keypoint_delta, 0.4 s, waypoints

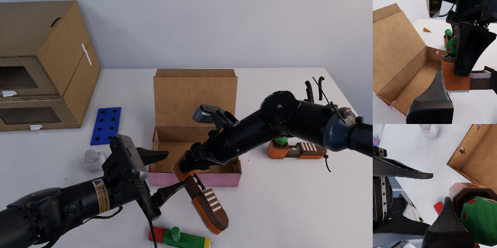R 6 427 254, -70 71 -1, 61 61 50, 45. L -38 400 223, 78 35 51, 50 15 -86, 65. Camera 575, -1 76 65, 100 1 0

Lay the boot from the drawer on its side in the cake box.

R500500500508507507492491493 L543516531497511498491508505
